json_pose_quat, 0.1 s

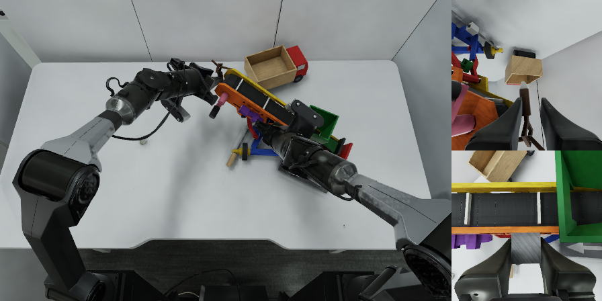R 351 -113 142, 59 7 -80, -41 -84 -37, 30. L 494 47 181, 57 -57 -59, 73 68 5, 23. Camera 2 -3 847, 40 2 -92, 1 -100 -2
{"right": {"position": [0.351, -0.113, 0.142], "rotation": [0.119, -0.913, 0.261, -0.290], "gripper": 0.030}, "left": {"position": [0.494, 0.047, 0.181], "rotation": [0.423, 0.366, 0.813, -0.162], "gripper": 0.023}}

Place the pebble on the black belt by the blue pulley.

{"right": {"rotation": [0.118, -0.913, 0.261, -0.290], "gripper": 0.000}, "left": {"position": [0.470, 0.069, 0.199], "rotation": [0.420, 0.378, 0.810, -0.156]}}
